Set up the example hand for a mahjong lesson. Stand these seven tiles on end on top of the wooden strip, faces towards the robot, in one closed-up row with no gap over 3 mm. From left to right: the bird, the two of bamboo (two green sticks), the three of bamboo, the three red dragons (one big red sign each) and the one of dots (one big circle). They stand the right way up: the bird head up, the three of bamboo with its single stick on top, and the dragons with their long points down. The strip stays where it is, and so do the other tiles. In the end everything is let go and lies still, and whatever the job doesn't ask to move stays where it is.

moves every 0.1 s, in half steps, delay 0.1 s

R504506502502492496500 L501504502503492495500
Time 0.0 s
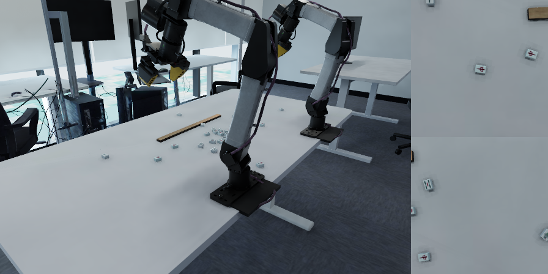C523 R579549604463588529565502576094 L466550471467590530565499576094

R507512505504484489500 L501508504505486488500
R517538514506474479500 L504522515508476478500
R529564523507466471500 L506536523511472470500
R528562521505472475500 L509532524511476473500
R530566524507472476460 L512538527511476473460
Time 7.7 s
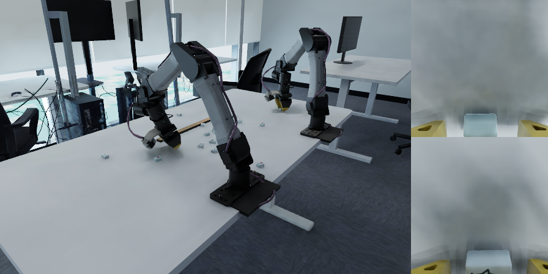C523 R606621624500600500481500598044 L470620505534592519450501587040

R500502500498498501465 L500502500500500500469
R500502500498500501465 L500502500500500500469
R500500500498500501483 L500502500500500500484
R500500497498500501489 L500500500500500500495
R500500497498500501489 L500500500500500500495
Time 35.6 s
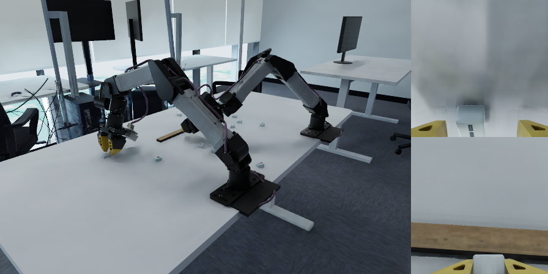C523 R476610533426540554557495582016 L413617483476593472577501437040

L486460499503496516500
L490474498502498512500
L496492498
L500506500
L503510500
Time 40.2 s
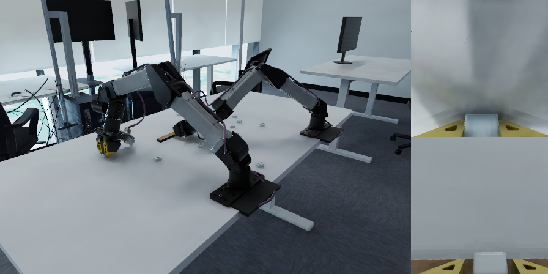C523 R469616539428539558562497579026 L411620481476592469578500438015

R532412482488492505500 L505436522520480533500
R534422488480492501500 L509436529525474539500
R552440501468492495500 L516438538528472544500
R574458509460490489500 L517436548531472547500
R570474510465492490500 L505442540527476542500
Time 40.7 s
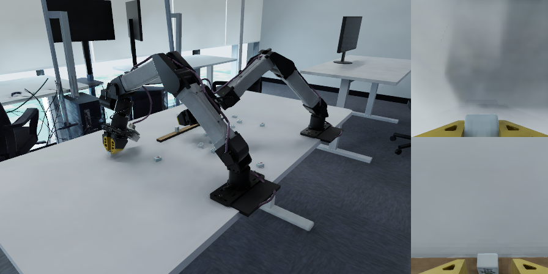C523 R476604536425545549558506581026 L418616483469591474584514448015

R571478517463496489514 L505442540529476541500
R576482520461498488514 L509444539532474541500
R581490519463498486507 L514448535529476538500
R585486521463502486500 L517442543533478540500
R587486521461504488500 L519442549537478542500
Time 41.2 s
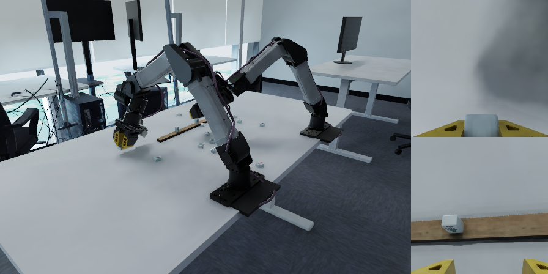C523 R488602540428557540558517580039 L424614487459589479586530458015

R585492518464504488500 L518444544535478539500
R592496520463506486500 L521442550539478538500
R595498520462508485500 L523442553542476538500
R588500518464508485500 L523446546541478537500
R592500520463512484500 L527444548545480536500
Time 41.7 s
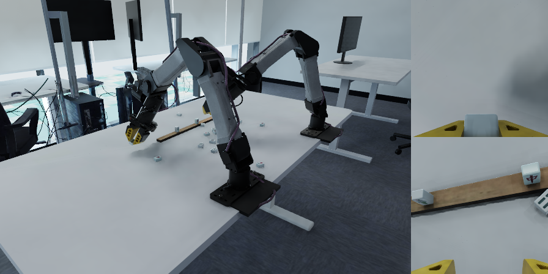C523 R503600545434569530563529572039 L434612494449585489584546471015

R595502520462514482500 L528442552548478536500
R589506517466512484500 L524444548544480531500
R593506519465516482500 L527442555550480532500
R598510518462518482500 L533444556554480531500
R585510512468516483500 L525448546549482527500
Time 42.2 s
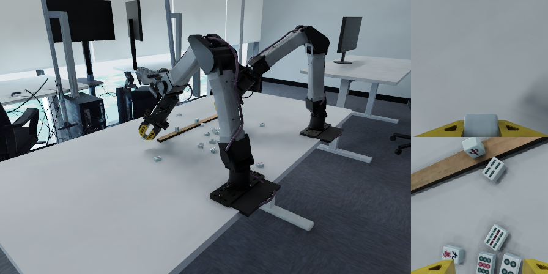C523 R517599550442579521572537559039 L444610501441581500580559487015

R590510514468518483500 L529444554553482526500
R594512513465520482500 L534440560560482526500
R581514511470516483500 L524444548552482522500
R585512512468520483500 L532442554555484520500
R589514510465524482500 L533440559562482519500
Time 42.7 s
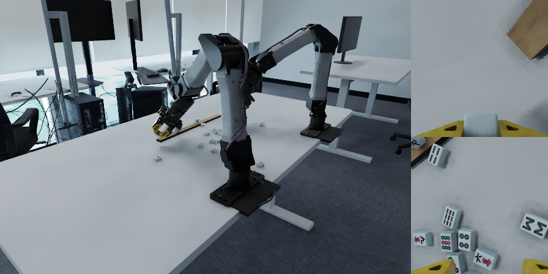C523 R530600555451586512582541541039 L455608510435575515576565505015

R602518514461530481500 L547444560568482517500
R605518514458532480500 L555442566571484514500
R600518511458534483500 L550438570576482510500
R596520506458534483500 L546436568577482509500
R592522502458536483500 L545436567579480505500
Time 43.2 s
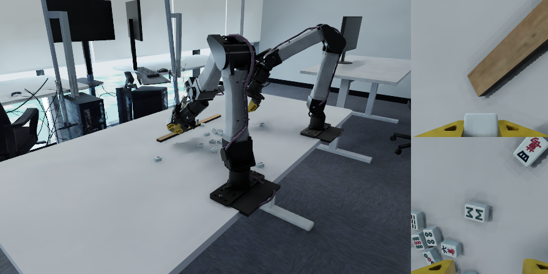C523 R544602560458591503590541515039 L467608518433568530575562524015

R588522500458536483500 L546436566579482502500
R583522497459536485500 L545436564580482499500
R580522496459538485500 L542436561580482496500
R573524494460538486500 L538436559579480492500
R569524492460538486500 L537440558579480489500
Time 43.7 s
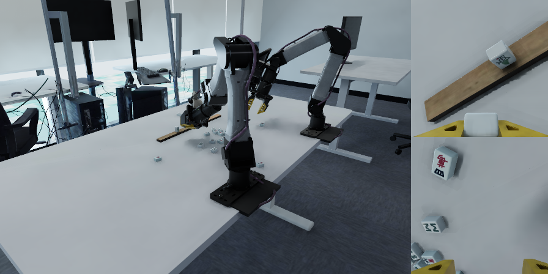C523 R556605565464593493592535484039 L479606527434558547575548546015

R564526489459538487500 L532446554577480486500
R558528486457538489500 L531458550574480486500
R547528482460534492500 L524466542571480483500
R537528479462530492500 L520466540570480481500
R527520476472518494500 L510464534566480482500
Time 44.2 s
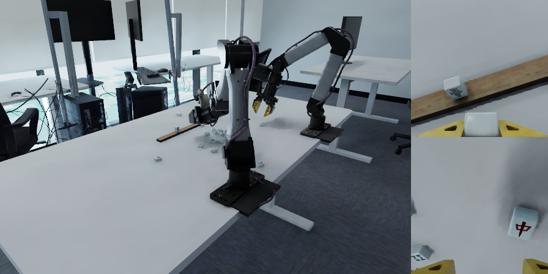C523 R564610568465592483586524455039 L487604536435547560574522563015

R518514478481510495500 L500462528564480483500
R516508479485504497500 L489480522546482490500
R516508482489502496500 L484492518532484495500
R516508482489502496500 L481500515519486498500
R517508483491502495500 L481494518517488499500
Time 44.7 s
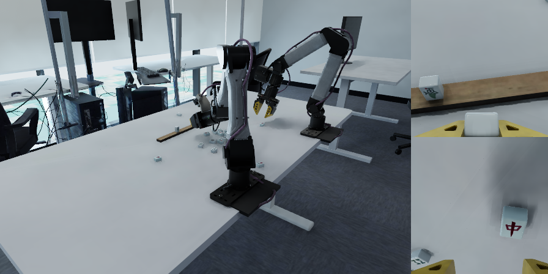C523 R565611567465591479583521449039 L488608539435542563571504571015

R516508484492500496500 L482478520518490500500
R512504490495500497500 L481474521520490502500
R508502494 L480472519518490503500
R505498496 L481476521518490503500
R504498499 L481478521518490503500
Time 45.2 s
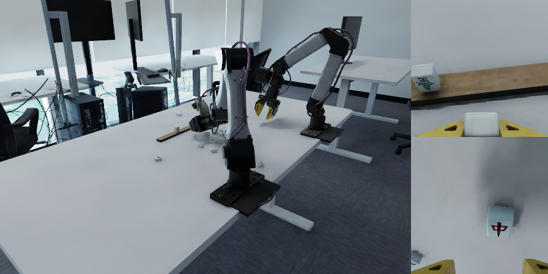C523 R566612565466591476583518448039 L487612540434544561569504572015

L481478521518490503500
L480474519518490503500
L483468517518492503500
L486464514518492503500
L489464515518492503500
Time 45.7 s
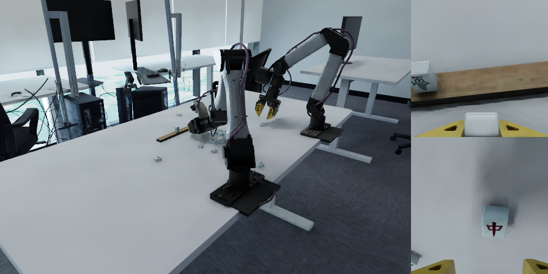C523 R567612565466591476583517447039 L485614541433545559568505573015

L489464515518492503500
L489464515518492503500
L492468512515494503500
L494476508513496503500
L497486505508498501500
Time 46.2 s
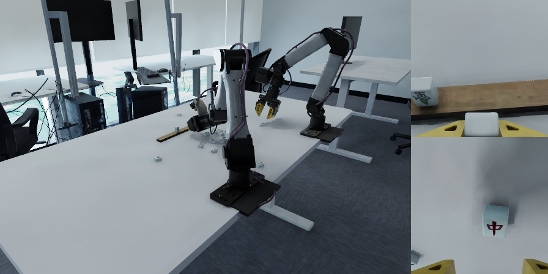C523 R567612565466591476583517447039 L484611543431540560566502575015

L498492501
hold
hold
hold
hold
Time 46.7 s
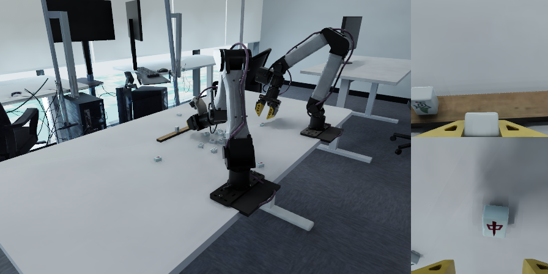C523 R567612565466591476583517447039 L484610543431539561566500575015

R499518498496500493500 L485504513500496500500
R499534496491500486500 L467508530503494500500
R499546496489500480500 L458512537503492500500
R496546498489500480500 L460522533500492500500
R491530502493500488500 L478530518
R487518506496500493500 L495532509494498499500
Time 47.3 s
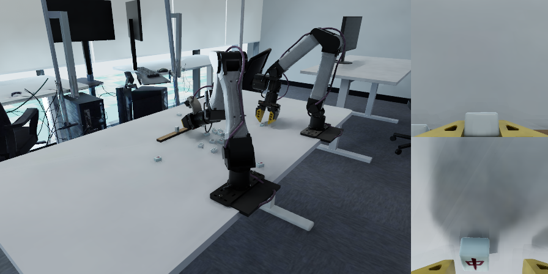C523 R569619564476592470584504447039 L477610548428537558562498578015

R488510505 L501532502492500499500
R490508503 L501530502493500498500
R491508502 L503524503494500499500
R493506501 L503524503494500499500
R493506501 L503520500
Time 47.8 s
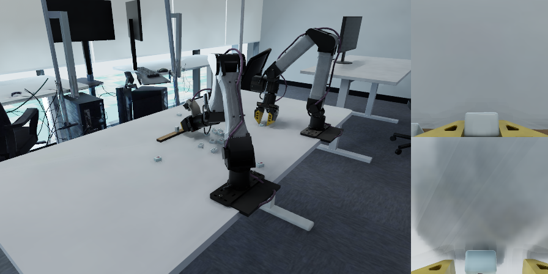C523 R568620564478592469584502446039 L476614549427538557561499579015

R496506501 L503516500
R496506501 L504512502
R496504501 L504512502
R496502501500500500470 L504512502497502500514
R496500501500500500470 L504512502497502500511
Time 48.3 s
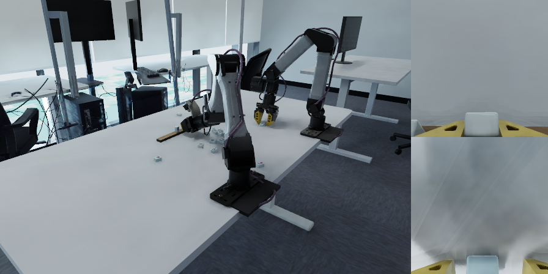C523 R568621564478592468584501446024 L476615549427538557561500579019

R497500500500500500485 L504510502497502500506
R499500498499500498494 L503506503
R500500497499500498494
R502500499499500498494
R502500499500500500504
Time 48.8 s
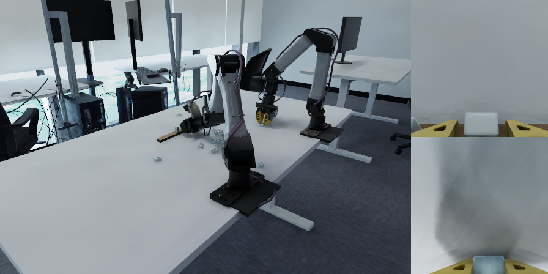C523 R567621565478592469584502446016 L476616549427539557561500579026

R502490499503500503500 L502492499
R502480499505500509500 L502482499503500500500
R500462500508500516500 L506468498506502501500
R502448499513500523500 L510452497508502501500
R507460496515494519500 L520436489511504501500
R512478493516486510500 L529422481513506503500
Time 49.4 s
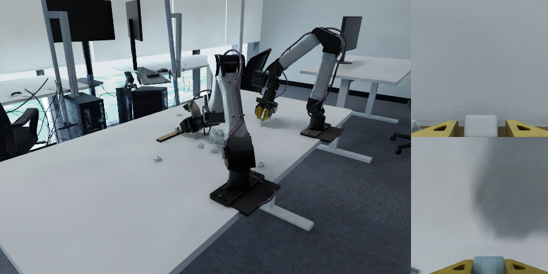C523 R565614566469591474584514447016 L476614549427538557561499579026

R508492494521476506500 L528434480501510504500
R503494495526468507500 L519450482488510507500
R494490499533464512500 L506468472470512511500
R488486505536462515500 L501480460456514516500
R481488508538462515500 L499482452447518518514
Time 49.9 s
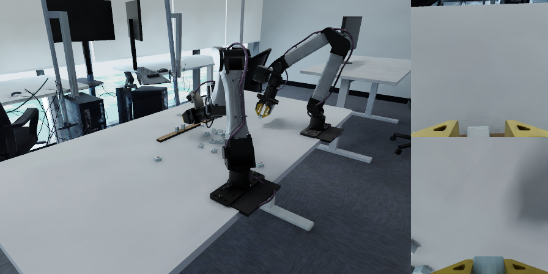C523 R564610564466592482590526465016 L479603547428536560565505575026

R473486512540460517500 L498484447444520517514
R467484514542460520500 L494492440442520517508
R462480516543460521500 L493498435439520517500
R456476518545462523500 L492504431437520515500
R451476519546462524500 L493504428437522515500
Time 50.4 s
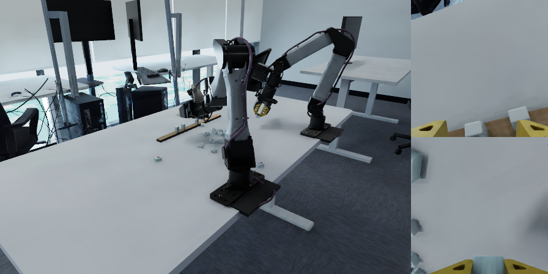C523 R559609563462592493593537494016 L477599539429546554570534563039

R447474520546464524500 L490504425439522514500
R443472521547464526500 L492504424438522512500
R440472521549466527500 L490506422438522510500
R438472522550466526500 L492508421438522510500
R437474524550468526500 L491506420438524507500
